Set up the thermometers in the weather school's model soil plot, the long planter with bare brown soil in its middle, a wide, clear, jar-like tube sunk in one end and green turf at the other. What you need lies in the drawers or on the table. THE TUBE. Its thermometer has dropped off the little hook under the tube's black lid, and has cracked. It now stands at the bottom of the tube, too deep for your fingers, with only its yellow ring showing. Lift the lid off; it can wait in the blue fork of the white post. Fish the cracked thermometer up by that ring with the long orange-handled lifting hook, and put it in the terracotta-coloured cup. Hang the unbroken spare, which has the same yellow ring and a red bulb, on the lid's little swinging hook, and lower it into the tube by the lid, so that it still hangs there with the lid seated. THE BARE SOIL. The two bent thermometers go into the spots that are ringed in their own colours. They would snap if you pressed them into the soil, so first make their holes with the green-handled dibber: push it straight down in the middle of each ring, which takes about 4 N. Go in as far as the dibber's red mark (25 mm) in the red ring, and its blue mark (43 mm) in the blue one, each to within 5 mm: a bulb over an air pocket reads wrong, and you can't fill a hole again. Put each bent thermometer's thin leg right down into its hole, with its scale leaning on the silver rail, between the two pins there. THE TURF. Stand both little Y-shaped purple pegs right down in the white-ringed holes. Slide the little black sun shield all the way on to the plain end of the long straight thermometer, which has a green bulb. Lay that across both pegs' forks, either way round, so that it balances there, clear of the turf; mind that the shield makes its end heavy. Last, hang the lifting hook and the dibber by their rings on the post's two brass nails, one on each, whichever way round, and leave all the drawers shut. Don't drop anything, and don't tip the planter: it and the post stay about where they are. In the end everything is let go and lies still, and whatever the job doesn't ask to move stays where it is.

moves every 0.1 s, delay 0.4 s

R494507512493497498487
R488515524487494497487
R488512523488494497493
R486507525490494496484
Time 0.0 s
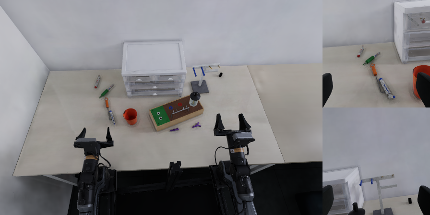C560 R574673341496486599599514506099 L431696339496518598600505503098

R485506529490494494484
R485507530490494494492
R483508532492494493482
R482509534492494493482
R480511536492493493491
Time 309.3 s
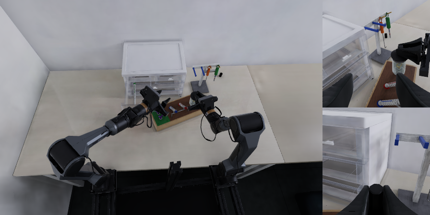C560 R549704391468519593594494534015 L509679370566534567569507428050

R498502498
R498501499
R498501499
R498501499
R498501499
R498501499
R498501499
R498501499
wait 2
R499501499499499501516
R499501499499499501516
R499501500499499500510
hold
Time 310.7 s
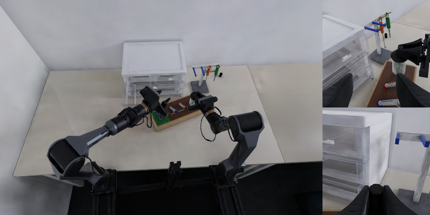C560 R549704391467519593594495534015 L509679370566534567569507428050

hold
hold
R505496490 L490501508495495501495
R508491479 L479501516489490502495
R512487472 L471502521485487503492
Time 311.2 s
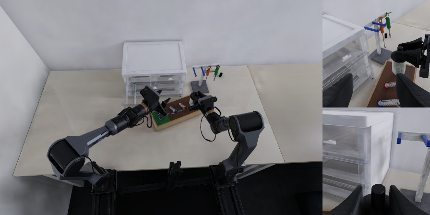C560 R548704391466519592593495535030 L509679370566534567569507428050

R514486470500501500500 L467503522483485503495
R525490481499505501500 L469504520484485502492
R535495492498508502500 L472505518485486502494
R537498499497509502500 L477506515488488503500
R538500503497509502505 L479509513488489503495
R539501506496509502505 L480512513488489503495
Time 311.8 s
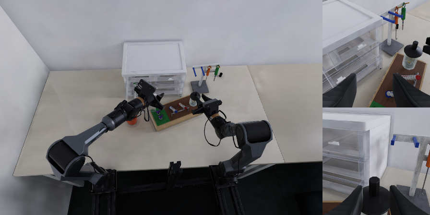C560 R553700383467520592594495534030 L502679376556546569578498438040

R542501509497510503500 L480513514488489504500
R528499508498506502500 L486510510491492503500
R526501513498505502500 L486511509492492503495
R529506519497504502500 L484512510491491503495
R535509524496505502500 L482513512489489503500
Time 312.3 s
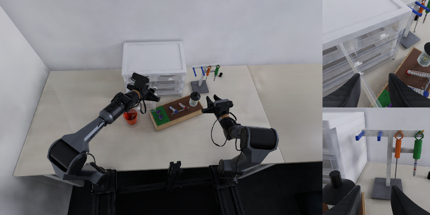C560 R569701384480524595598500521034 L493679382544558569587491452032

R525507517497503501500 L486511509491492503500
R522508519497501501500 L486512509491492503495
R523510524496501502500 L485513510491491503495
R527512530496501502500 L483514511490489504500
R520509522497501501500 L486512508492492503500
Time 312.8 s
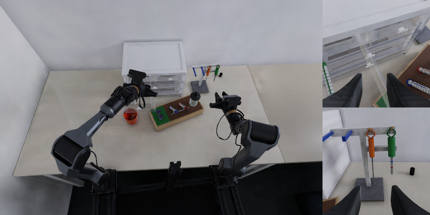C560 R581702391487526596599503513034 L488681386534567566592489464028

R519509523497500501505 L486513508492492503500
R520511526497499500505 L485513509491491503500
R524513532497498501500 L483515510489489504500
R518510523 L487512507492491503500
R516511524498498500500 L486513507492491503500
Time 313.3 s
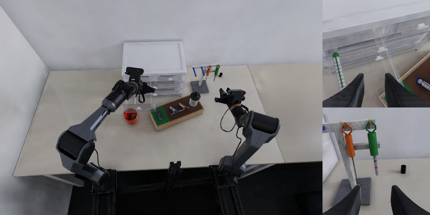C560 R590706400487531594599506511036 L483684390525574562596488475024

R516513528498497499500 L485513508492490504500
R519516535498497499500 L483514510490488504500
R514511524498498499500 L486512507492491504500
R512512525498497499500 L486512506492491504500
R512514529498496498500 L484513507492490504500
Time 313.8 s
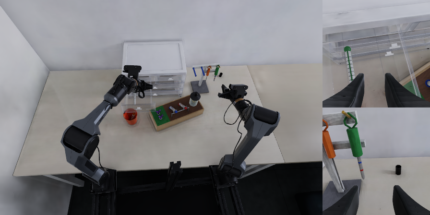C560 R597711411484534593599508514039 L478687393516581556599489487024

R514517536498496497500 L482514509491488504500
R510513525498497498500 L485512506493490503500
R508513526499497497500 L490509503495494502500
R507514531499496497500 L495506501497497502500
R508516535500495496500 L496505501
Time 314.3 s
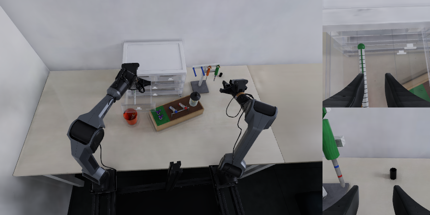C560 R602718424480536591598506519039 L474690397506587549600492501024

R504513526499496497500 L497505500
R502511522500497497500 L497505500
R501508521500497497500 L497506500
R502507521501498496500 L497505500
R501506518501498497500 L497505500
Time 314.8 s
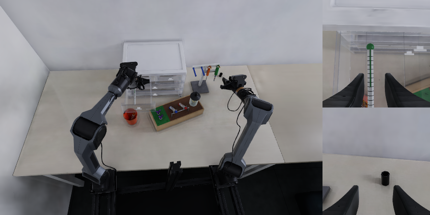C560 R606725435476539589597503524039 L471692398502589546600494507024

R501504515501499497500 L497506500
R500503512 L497505500
R500502511500499498500 L497505500
R500501511 L497506500
R500501511500499498500 L497505500
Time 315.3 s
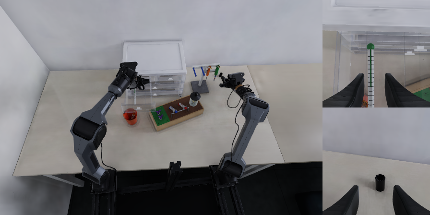C560 R607730443475539588596499528039 L471692398502589546600494507024

R500501510 L497505500
R499500508 L497506500
R498499505 L497506500
R498498504 L497505500
R499497503 L497505500
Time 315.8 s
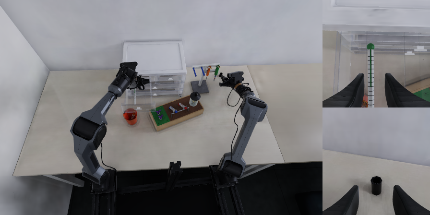C560 R607732446474540588596498529039 L471692398502589546600494507024

R499497503 L497506500
R499497503 L497506500
R499497503 L497505500
R499497503 L497505500
R499497503 L497506500
R499498502 L497506500
L497506500
L497505500
L497505500
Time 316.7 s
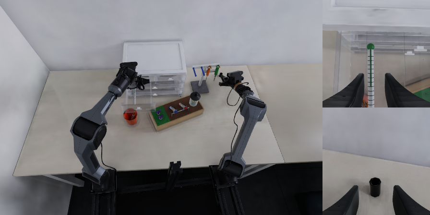C560 R607732447474540588596497529039 L471692398502589546600494507024

L497505500
L497504500
L498504500
R498506508501499500500 L497510504
R496512515 L496516508
R496512512 L496515508
R495513511 L497516510499500500505
R495511511 L497517510499500500505
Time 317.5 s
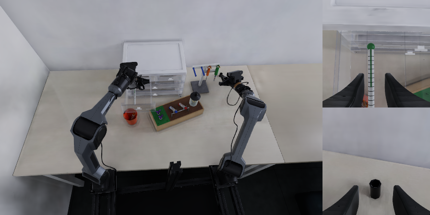C560 R607732448474540588596497529039 L471692398502589546600494507024

R498507509 L498514508
R499507508501500500500 L499514507
R499507507 L500514506
R499506506 L499513505
R499504505 L499514504
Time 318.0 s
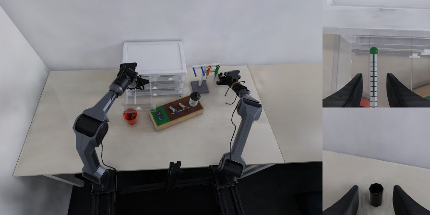C560 R605737453474539588595497530039 L470697401501590545599495509027

R499503504 L499513503
R500502504 L499513503
R500502502 L499513503
L499512503
L499510502
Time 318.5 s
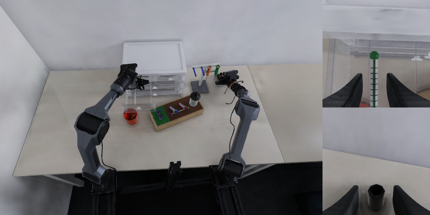C560 R604739456473538588595496530039 L470700403501590545599495509028

L498509501
L497508500
L497508500
L497507500
L497507500
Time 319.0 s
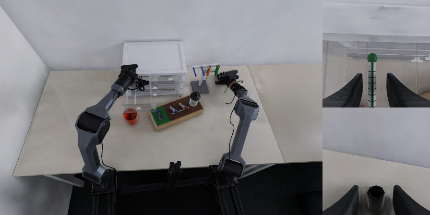C560 R604740456473538589595496530039 L470702404501589545599494508028

L497507500
L497507499
L497507499
L497507499
L497507499
L497507499
L497506499
L496506499
L496505499
L496505499
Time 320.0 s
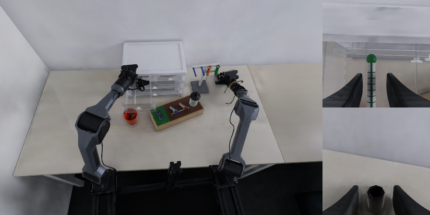C560 R604740456473538588595496530039 L471703404502589546599494508028

L496505499
L496505499
L496505499
L496504499
L496503499
L497501499
L497500499
L497499500
L497498500
